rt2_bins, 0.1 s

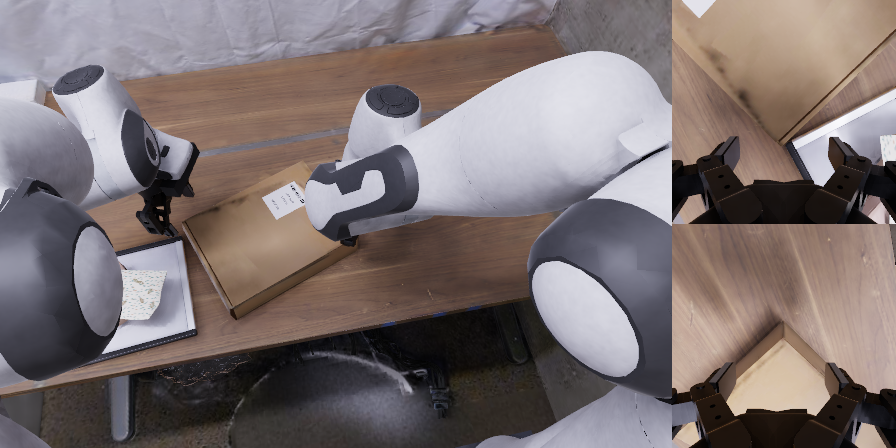R 468 -94 110, 5 12 -99, -91 40 0, 78. L 554 215 111, -5 -13 -99, -91 41 0, 78. Camera 32 27 897, 48 -10 -87, -21 -98 0

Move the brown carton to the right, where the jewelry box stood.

0 128 128 128 128 128 128 21 128 128 128 128 128 128 20
